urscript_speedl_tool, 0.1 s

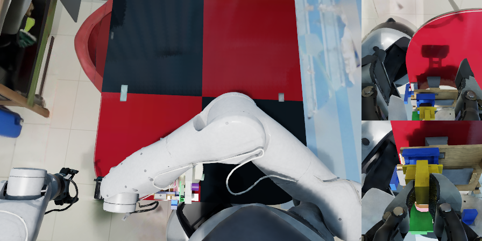R -143 827 -38, 0 100 -1, 7 1 100, 15. L -375 823 -38, 0 100 0, 4 0 100, 79. Camera 994, 0 97 22, 100 0 0

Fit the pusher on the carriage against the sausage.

speedl(in_tool([0.004, -0.012, 0.023, -0.01, 0.07, -0.05]), a=5) # right
rq_move(255) # right
speedl(in_tool([0.000, 0.000, 0.000, 0.00, 0.00, 0.00]), a=5) # left
rq_move(87) # left
